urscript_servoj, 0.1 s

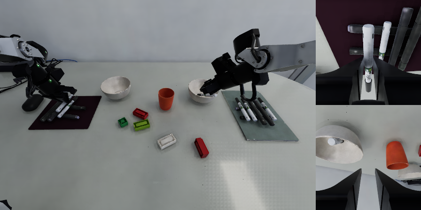R joints 8 100 67 -20 -17 -22, 434 -182 146, 53 37 -76, -58 81 -1, 25. L joints 16 119 88 -49 4 20, 420 392 80, 20 -2 -98, 9 100 0, 13. Camera 30 -1 463, 70 0 -71, 1 -100 0
servoj([0.1351, 1.7475, 1.1712, -0.3424, -0.3023, -0.3905]) # right
rq_move(182) # right
servoj([0.2723, 2.0731, 1.5365, -0.8479, 0.0773, 0.3449]) # left
rq_move(217) # left

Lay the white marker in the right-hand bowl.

servoj([0.1651, 1.7369, 1.1285, -0.2852, -0.3472, -0.4116]) # right
rq_move(178) # right
servoj([0.2159, 2.0150, 1.5906, -0.9432, 0.0529, 0.2210]) # left
rq_move(255) # left
